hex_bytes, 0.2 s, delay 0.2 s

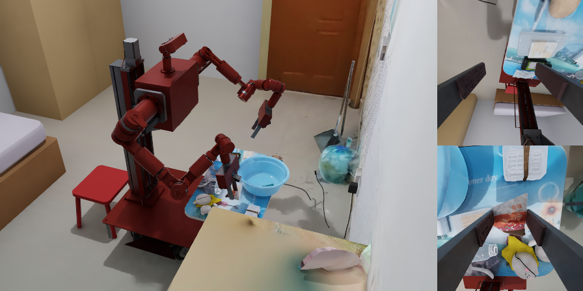R 69 1201 1360, 20 98 -4, -37 4 -93, 47. L 194 1139 1804, -42 91 5, -11 1 -99, 80. Camera 1279, 0 56 83, 100 0 0

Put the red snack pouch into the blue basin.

92C68F7108A28176B4B0E8008008008008008002AA
